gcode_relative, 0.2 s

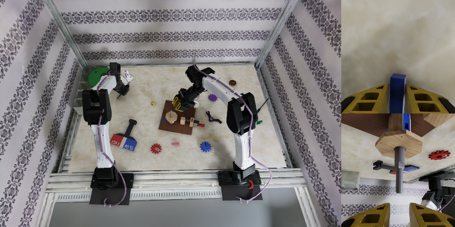R 328 -10 146, -25 68 -69, -94 -35 -1, 18. L 534 305 25, 40 -3 -92, -54 -81 -21, 14. Camera -177 22 957, 50 0 -87, -2 -100 -1

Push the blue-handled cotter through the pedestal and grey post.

T1 G91 G1 X0.0 Y0.0 Z0.0 A0.0 B0.0 C0.0 S17.0
T2 G91 G1 X0.4 Y0.2 Z0.3 A0.0 B-0.1 C0.0 S0.0
